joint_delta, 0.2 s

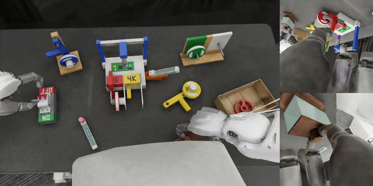R joints 123 -43 -81 119 -87 -26 3, 292 -124 92, -20 28 -94, -82 -57 0, 17, tips -37 -81 197, -35 -105 194, -16 -72 106, 1 -77 95, 21 -84 84. L joints 80 -93 -11 108 -94 -3 18, 403 314 229, 18 -37 -91, 95 -15 26, 34, tips -46 74 198, -44 117 198, -17 71 106, 1 78 96, 18 81 87. Camera 158 26 840, 37 0 -93, -1 -100 0

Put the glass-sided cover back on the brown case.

R485503504492496494497483t500500500l500500500 L500500500500500500500501t500500500i500499500r500500500
